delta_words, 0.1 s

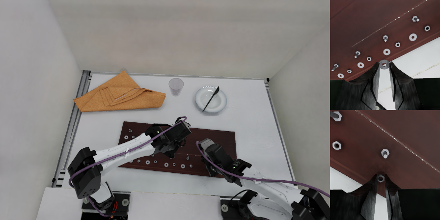R 206 964 264, -26 86 44, 87 0 50, 11. L 22 868 311, 23 91 34, 82 1 -57, 19. Camera 995, 0 86 51, 100 0 0

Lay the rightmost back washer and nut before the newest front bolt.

R right 2 down 5 tipaway 0 close 11 L left 1 near 1 tipaway 0 close 13
